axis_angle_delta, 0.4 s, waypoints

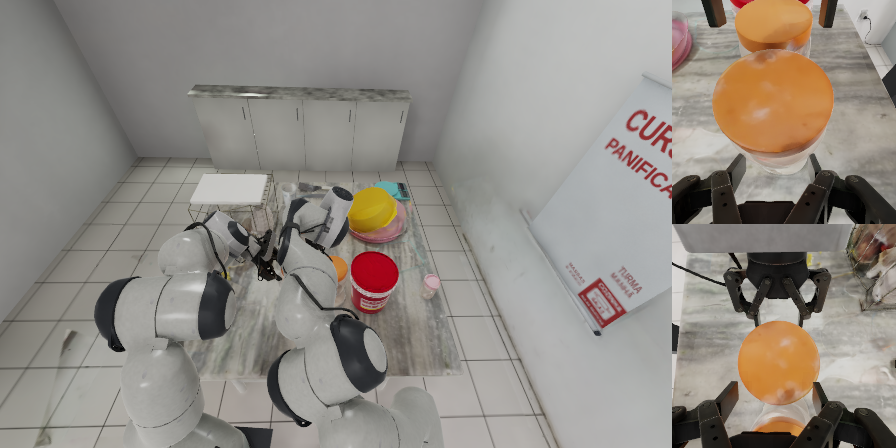R 561 70 282, 2 37 -93, 100 0 2, 80. L 560 164 191, -1 -58 -81, -100 0 1, 70. Camera -71 -50 1129, 70 1 -72, 5 -100 3

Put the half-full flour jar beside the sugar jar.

right position: 0.0 0.3 -0.4; rotation: -0.51 0.69 -0.52 0.8
left position: 0.0 0.3 0.3; rotation: 0.05 -0.63 -0.78 0.5
